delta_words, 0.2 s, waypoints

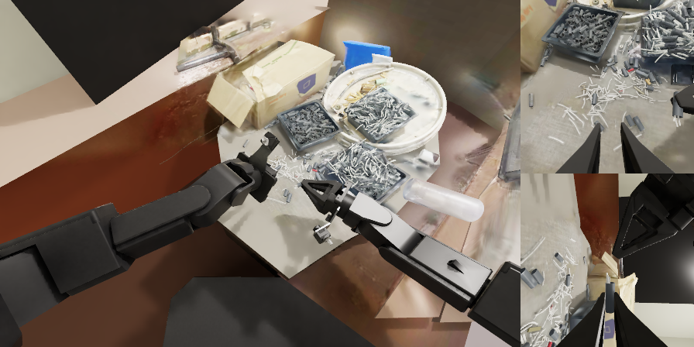R 110 497 257, -81 8 59, -3 -100 8, 8. L 25 484 289, 52 64 56, 73 1 -69, 20. Base. Camera 602, 0 86 50, 100 0 0

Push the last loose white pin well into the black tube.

R left 2 up 2 near 1 tipaway 0 close 6 L left 16 down 14 away 3 ccw 7 open 1 B500500500
